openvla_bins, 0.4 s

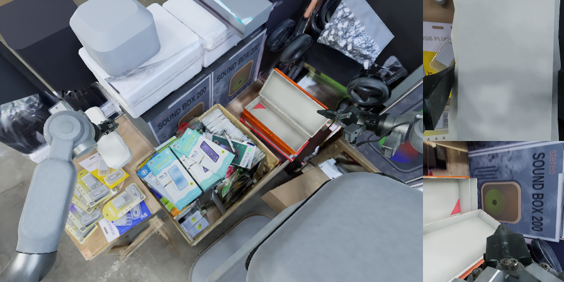R 357 -97 825, -68 -29 67, -40 -62 -67, 0. L -366 -17 847, -17 1 99, 76 -63 13, 82. Camera 1051, 0 -39 -92

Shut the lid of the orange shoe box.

205 127 162 124 155 182 0 122 137 206 115 112 133 118
